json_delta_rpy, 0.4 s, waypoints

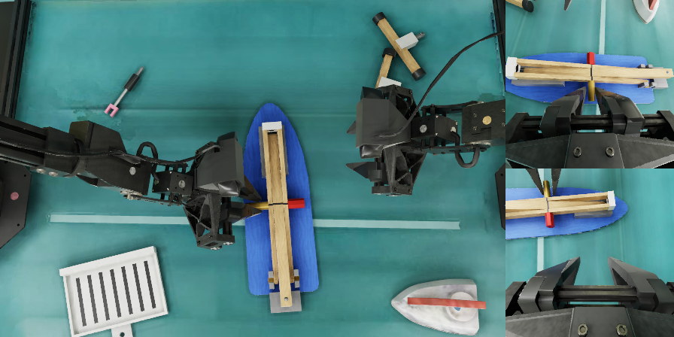R 74 -139 66, 14 58 -81, 99 -5 13, 42. L -7 12 32, -4 -75 -66, -99 -7 14, 12. Camera -164 5 799, 27 1 -96, 0 -100 -1

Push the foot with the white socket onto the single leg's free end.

{"right": {"position": {"x": 93.4, "y": -60.9, "z": 2.6}, "rotation": {"roll": -24.2, "pitch": 4.5, "yaw": -15.2}, "grip": 0.76}, "left": {"rotation": {"roll": 0.0, "pitch": -0.1, "yaw": -0.1}, "grip": 0.00}}
